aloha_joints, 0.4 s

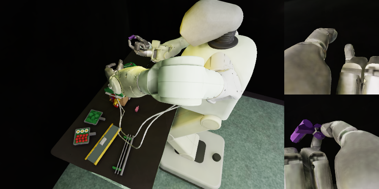R joints 51 -43 23 114 69 19 39, 510 -132 382, 70 -31 64, -56 -80 22, 6, tips -27 -90 193, -24 -99 193, -15 -76 100, 4 -80 92, 22 -87 79. L joints 149 -43 -74 108 23 0 13, 499 118 358, 11 -99 -10, 80 15 -59, 27, tips -33 87 194, -32 120 193, -12 79 98, 5 80 91, 24 86 80. Camera 148 690 863, 22 -61 -76, -94 -34 0
[2.597, -0.751, -1.285, 1.891, 0.404, 0.005, 0.228, 0.28, -0.033, 0.087, 0.194, -0.032, 0.120, 0.193, -0.012, 0.079, 0.098, 0.005, 0.080, 0.091, 0.024, 0.086, 0.080, 0.898, -0.749, 0.404, 1.997, 1.202, 0.324, 0.687, 0.06, -0.027, -0.090, 0.193, -0.024, -0.099, 0.193, -0.015, -0.076, 0.100, 0.004, -0.080, 0.092, 0.022, -0.087, 0.079]

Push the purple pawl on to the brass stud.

[2.578, -0.721, -1.212, 1.901, 0.262, -0.135, 0.388, 0.30, -0.033, 0.087, 0.194, -0.032, 0.119, 0.193, -0.012, 0.079, 0.098, 0.005, 0.080, 0.091, 0.024, 0.086, 0.080, 0.898, -0.749, 0.404, 1.997, 1.202, 0.324, 0.687, 0.00, -0.027, -0.090, 0.193, -0.024, -0.099, 0.193, -0.015, -0.076, 0.100, 0.004, -0.080, 0.092, 0.022, -0.087, 0.079]
